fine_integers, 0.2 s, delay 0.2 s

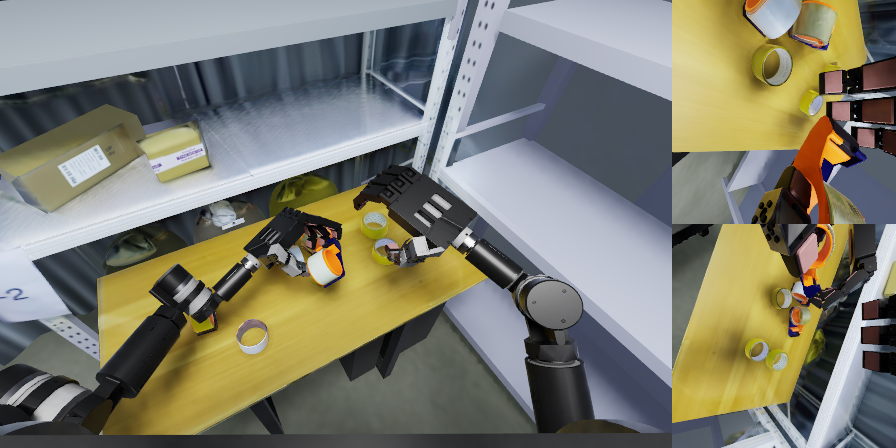R 583 -130 372, -1 91 -42, 100 -1 -5, 95, tips -33 88 164, 16 190 211, 12 214 185, 12 233 155. L 621 29 230, -20 -97 15, -89 24 39, 55, tips -33 -95 157, 5 -182 187, -28 -182 147, -35 -183 108. Base. Camera 113 -3 932, 67 -1 -75, -1 -100 1
58330,-12989,37223,-15462,-14811,-9370,9500,-3294,8767,16382,1568,18994,21105,1195,21412,18548,1182,23257,15475,62094,2923,23032,11348,-9324,7924,5511,-3263,-9470,15692,481,-18199,18738,-2757,-18155,14733,-3460,-18305,10800,0,0,0

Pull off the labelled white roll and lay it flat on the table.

58102,-11169,34269,-16423,-14156,-9205,9502,-3306,8792,16321,1531,18977,21092,1197,21414,18549,1135,23229,15456,62125,2941,23024,11343,-9334,7924,5274,-3304,-9483,15659,402,-18242,18785,-2746,-18178,14750,-3450,-18327,10814,0,0,0
